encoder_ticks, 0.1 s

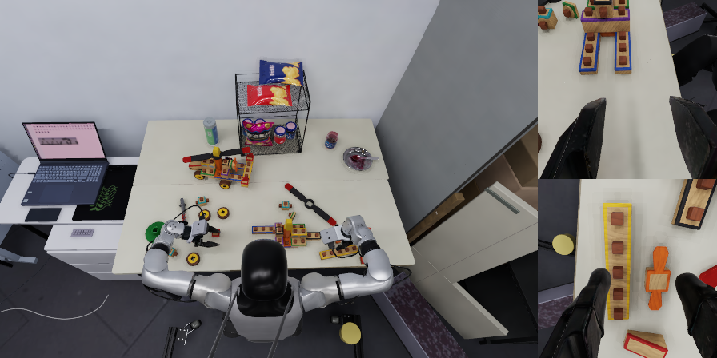R joints -65 -101 73 -8 18 -4 67, 226 -272 109, 3 14 -99, 97 22 5, 45. L joints -68 94 -95 9 -70 -33 -73, 226 180 136, 1 -86 -51, -100 -1 -1, 45. Camera -157 8 1169, 53 -2 -85, -1 -100 2
1303,900,2876,1952,2258,2003,2815,45,1276,3118,969,2150,1250,1675,1215,45

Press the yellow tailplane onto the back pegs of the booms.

1332,912,2901,1949,2206,2031,2777,46,1276,3118,969,2150,1250,1675,1215,45
